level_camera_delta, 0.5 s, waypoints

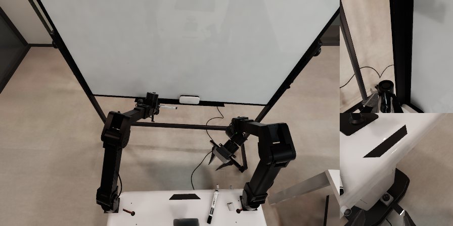R 188 846 282, -63 55 -54, -65 0 76, 40. L -103 901 677, 11 73 68, 12 -69 72, 15. Camera 919, -2 82 57, 100 2 0

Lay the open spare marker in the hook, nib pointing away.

R479473602500586505501 L567434374504517498485
